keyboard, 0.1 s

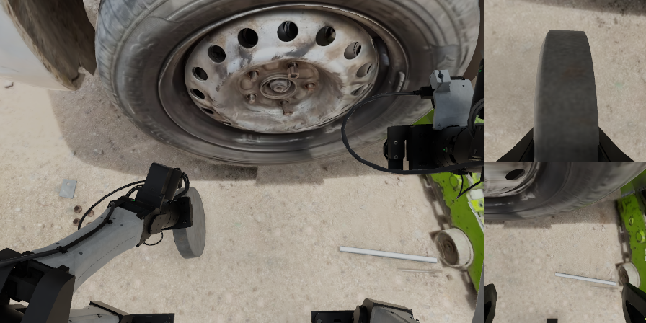R 272 515 254, -1 89 45, 100 0 3, 98. L -164 822 238, 14 94 30, 99 -16 5, 34. Camera 981, -2 91 41, 100 2 0

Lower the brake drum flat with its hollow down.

L> a12 f3 l5 x34
